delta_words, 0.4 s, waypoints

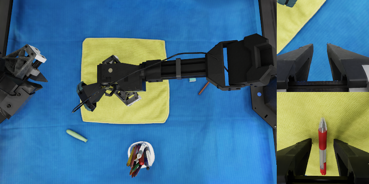R -16 771 200, 25 96 14, -49 0 87, 29. L -246 623 164, 37 93 0, -67 27 -70, 17. Camera 791, 1 98 22, 100 -2 0

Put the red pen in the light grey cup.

R down 1 close 1 L right 0 open 1
